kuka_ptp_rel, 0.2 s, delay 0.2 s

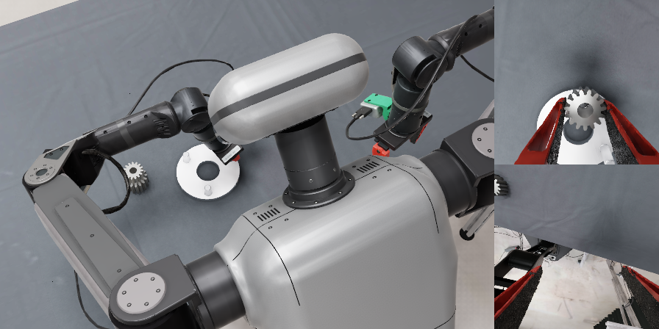R joints 35 112 -19 1 -88 77, 169 -281 177, -13 3 -99, 28 -96 -7, 98. L joints -18 166 -75 28 70 -12, 384 -23 50, 5 -33 -94, -98 -18 1, 42. Camera -226 235 1188, 43 -21 -88, -44 -90 0

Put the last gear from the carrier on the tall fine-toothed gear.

L: PTP_REL {A1 -2.41, A2 -0.06, A3 1.16, A4 -2.01, A5 0.20, A6 -1.12}
L: GRIP(0.0)
